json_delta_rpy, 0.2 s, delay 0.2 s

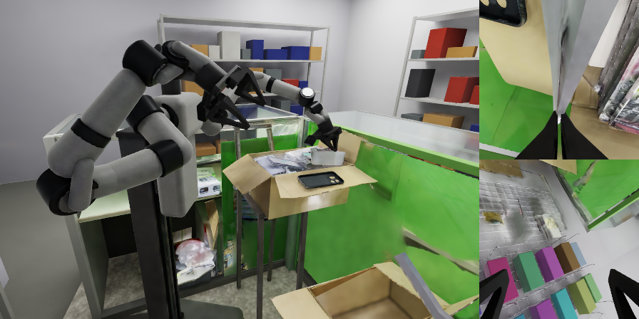R 325 -248 400, 79 3 -62, 28 88 40, 89. L 610 296 162, 45 2 -89, -47 86 -22, 3. Base. Camera 392 -791 492, -16 92 -34, 98 17 0

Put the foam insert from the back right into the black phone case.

{"left": {"position": {"x": -17.5, "y": -28.0, "z": -0.4}, "rotation": {"roll": -5.2, "pitch": -2.6, "yaw": -0.6}, "grip": 0.00}}
